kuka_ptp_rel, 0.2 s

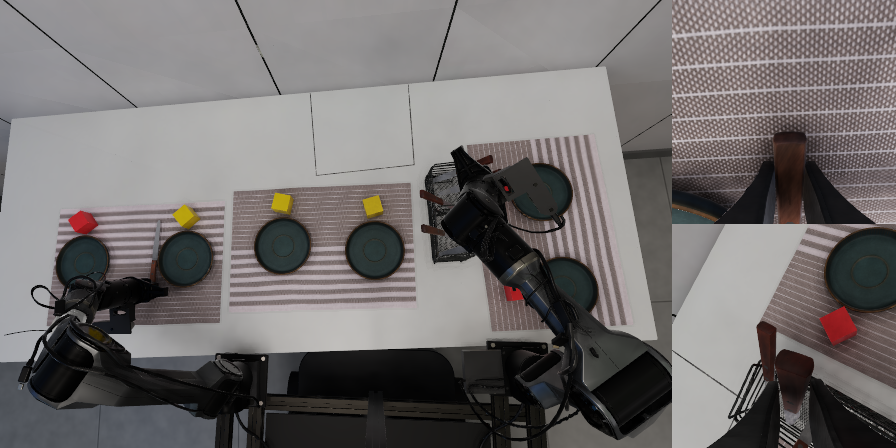R joints 33 93 -72 -37 65 110, 358 -225 239, 47 -34 -81, -83 -48 -28, 15. L joints 55 110 -51 -15 33 -109, 208 540 17, 14 -3 -99, 8 100 -1, 15. Camera 146 -9 979, 20 8 -98, -5 -99 -9

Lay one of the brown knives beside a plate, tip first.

R: PTP_REL {A1 1.07, A2 -3.13, A3 1.28, A4 -1.93, A5 -0.01, A6 -1.93}
R: GRIP(9.4)
L: GRIP(10.1)
